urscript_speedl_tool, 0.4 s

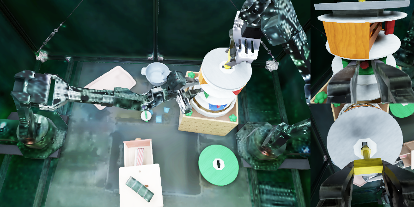R 225 506 374, 2 100 -1, -12 -1 -99, 42. L 166 646 355, 96 0 29, 29 -1 -96, 21. Camera 927, 0 91 41, 100 -1 0

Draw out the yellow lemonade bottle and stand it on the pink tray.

speedl(in_tool([0.000, 0.000, 0.000, 0.00, 0.00, 0.00]), a=5) # right
rq_move(255) # right
speedl(in_tool([-0.003, -0.007, 0.000, 0.01, -0.01, 0.00]), a=5) # left
rq_move(255) # left
